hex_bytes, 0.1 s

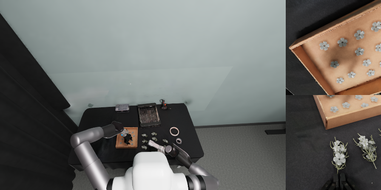R 42 1262 390, -69 67 28, 38 0 93, 3. L -134 1191 440, 24 97 -11, 42 0 91, 34. Camera 1277, -1 76 65, 100 1 0

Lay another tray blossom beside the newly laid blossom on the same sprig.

800800800800800800FFF8277FB7FD80080080080F
